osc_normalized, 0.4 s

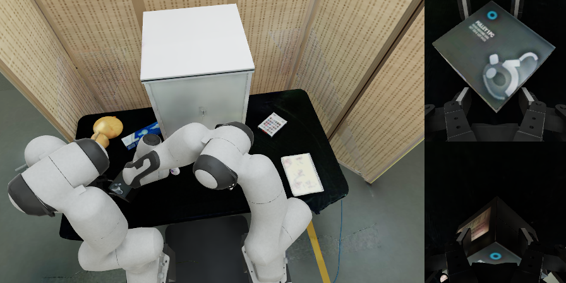R 354 297 77, -8 42 -90, -97 -22 -2, 56. L 326 415 72, 11 -56 -82, -98 -19 0, 56. Camera -158 -39 1191, 52 -4 -85, -11 -99 -2

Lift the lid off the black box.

[-0.045, -0.031, 0.189, -0.016, 0.014, 0.003, -0.32, -0.031, -0.027, 0.176, -0.043, 0.030, -0.023, -0.32]
